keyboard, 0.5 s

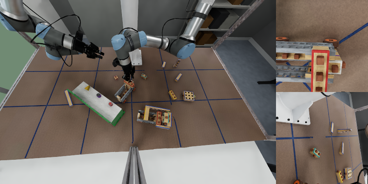R -252 475 516, 82 56 8, 57 -82 -8, 42. L -29 593 390, 20 97 -12, 53 0 85, 41. Camera 809, 4 91 42, 100 -5 0

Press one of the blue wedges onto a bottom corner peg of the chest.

L> d27 f3 s3 q2 j1 z6
